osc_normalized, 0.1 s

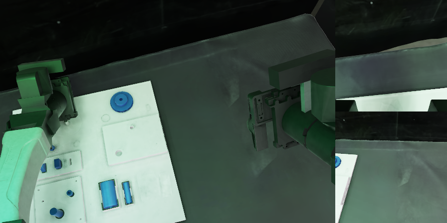R 340 -244 236, 76 1 -65, 1 -100 0, 73. L 605 148 33, 70 -12 -71, -17 -98 0, 26. Camera 182 -7 757, 41 -11 -91, -31 -95 -2

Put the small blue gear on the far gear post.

[0.000, 0.000, 0.000, 0.000, 0.000, 0.000, -0.98, 0.004, -0.002, 0.041, -0.001, -0.005, -0.001, 0.31]
